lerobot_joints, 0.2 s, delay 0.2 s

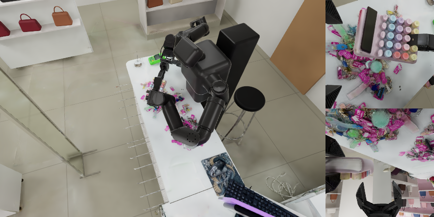R joints 78 -23 -48 -140 58 -52 -11, 171 -209 145, 66 69 -31, 24 20 95, 27. L joints 105 142 102 -134 29 52 -61, 243 -54 142, -31 -44 -84, -80 60 -2, 103. Camera 543 694 1226, -23 -51 -83, -91 41 0
{"right_j1.pos": 78.3, "right_j2.pos": -22.8, "right_j3.pos": -48.4, "right_j4.pos": -139.9, "right_j5.pos": 58.2, "right_j6.pos": -52.0, "right_j7.pos": -11.0, "right_grip.pos": 26, "left_j1.pos": 104.7, "left_j2.pos": 142.0, "left_j3.pos": 102.4, "left_j4.pos": -134.1, "left_j5.pos": 28.8, "left_j6.pos": 51.7, "left_j7.pos": -61.2, "left_grip.pos": 100}

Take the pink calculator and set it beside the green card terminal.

{"right_j1.pos": 79.9, "right_j2.pos": -19.7, "right_j3.pos": -50.1, "right_j4.pos": -132.5, "right_j5.pos": 55.0, "right_j6.pos": -51.7, "right_j7.pos": -14.7, "right_grip.pos": 0, "left_j1.pos": 104.7, "left_j2.pos": 142.0, "left_j3.pos": 102.4, "left_j4.pos": -134.1, "left_j5.pos": 28.8, "left_j6.pos": 51.7, "left_j7.pos": -61.2, "left_grip.pos": 100}
